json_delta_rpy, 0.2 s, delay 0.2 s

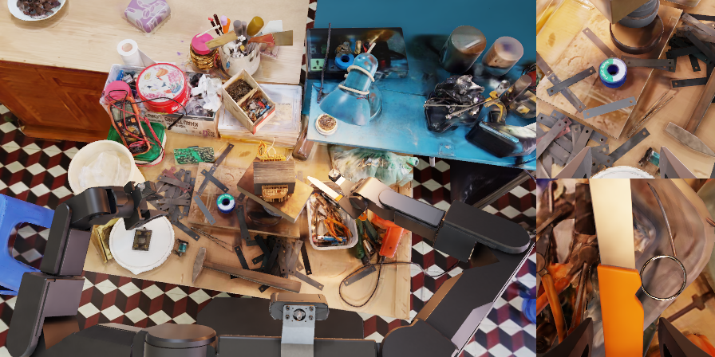R 422 -182 92, 13 11 -99, 75 -66 3, 41. L 353 323 252, 24 -66 -71, -94 -35 1, 42. Camera 49 50 1267, 35 0 -93, 3 -100 1

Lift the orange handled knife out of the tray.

{"right": {"position": {"x": -1.3, "y": 0.7, "z": -0.7}, "grip": 0.00}}
